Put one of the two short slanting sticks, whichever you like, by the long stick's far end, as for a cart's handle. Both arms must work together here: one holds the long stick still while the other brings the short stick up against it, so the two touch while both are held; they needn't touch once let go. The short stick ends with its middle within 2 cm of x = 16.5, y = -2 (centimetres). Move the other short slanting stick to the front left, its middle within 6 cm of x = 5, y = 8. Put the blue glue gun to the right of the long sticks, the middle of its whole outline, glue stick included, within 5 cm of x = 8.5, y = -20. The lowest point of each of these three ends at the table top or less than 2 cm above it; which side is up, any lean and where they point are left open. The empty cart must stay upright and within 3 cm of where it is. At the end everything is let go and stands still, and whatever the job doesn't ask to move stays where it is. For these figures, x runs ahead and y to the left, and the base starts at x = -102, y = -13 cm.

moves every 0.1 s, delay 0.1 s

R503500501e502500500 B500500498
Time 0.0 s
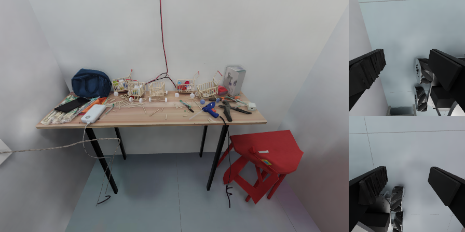C537 R599729255496599514600503502072e607617183 L394730232502599511600498499072e390609170

R517499502500499498500e508500501 L499500503
R530496506501498496500e515500502 L499500503
R543493510501497495500e523499504
R555490514501496494500e530498506
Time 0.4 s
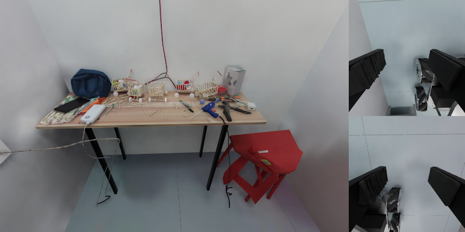C537 R606727258498599516600501504072e612617184 L394730232502599511600498499072e390609169

R564484519503495492500e536496507
R571478524503494491500e542493508
R575471528503492491500e547490512
R578461535504490490500e551485514
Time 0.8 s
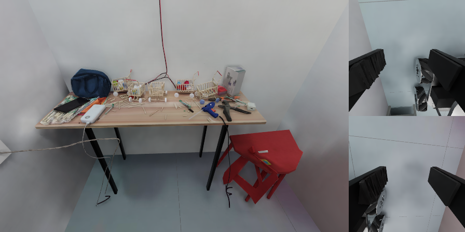C537 R632719267507598520599490513072e628615187 L394730232502599511600498499072e390609169

R576453539504488490500e553480517
R571444545505486490500e554475520
R563436550505484489500e554470524
R553430554504482488500e553464529
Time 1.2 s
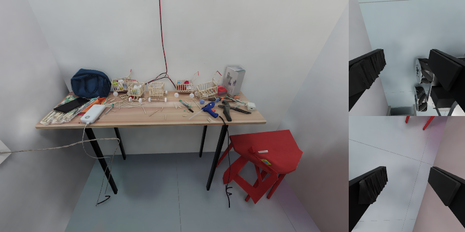C537 R662697286515594530592476530072e650605195 L394730232502599511600498499072e390609170

R539424558504480489500e550459534
R523420560503477489500e546454537
R507419559502474489500e540450542
R490420557502472489500e533447545
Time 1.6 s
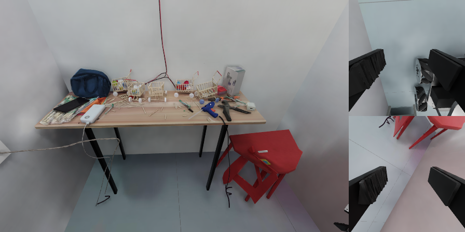C537 R675664311517590540572461556072e670588210 L394730232502599511600498499072e390609170

R472424553501470489500e526445548
R456430546499468489500e517444552
R442437538497467490500e508445555
R431447528496466490500e499447556
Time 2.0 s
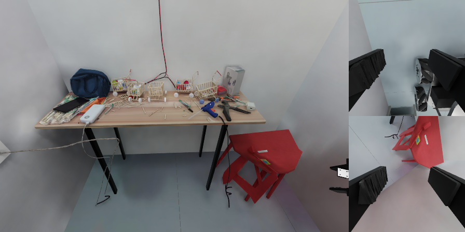C537 R659632332509588547532453582072e680565231 L394730232502599511600498499072e390609170

R422455518495465490500e491449556
R417465505494465490500e483453555
R415474493493465490500e476458553
R419481483492465491500e470462551
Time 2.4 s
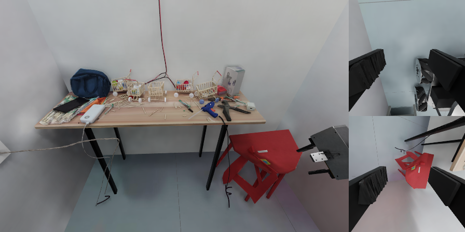C537 R624615336498591541479459589072e675544254 L394730232502599511600498499072e390609170

R423488474491466491500e466467547
R429494465491468491500e462472544
R436498460490470492500e460477539
R446500457490472492500e460482534
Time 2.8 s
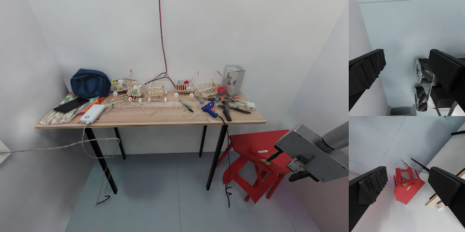C537 R591610322492597525433477571072e661530274 L394730232502599511600498499072e390609170

R454502456491473493500e462486529
R462503457492476494500e464489524
R470502461492480495500e468492519
R478502466493482496500e472495515
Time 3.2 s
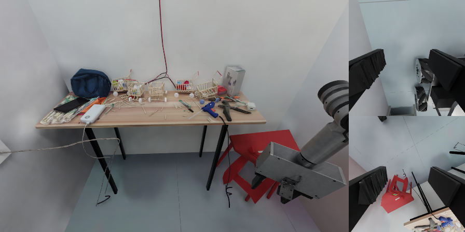C537 R573610303495600508410492542072e645524285 L394730232502599511600498498072e390609170

R484502473495486496500e477497511
R489501481497491497500e482498508
R494501490498494499500e490499504
R498501497e496500502
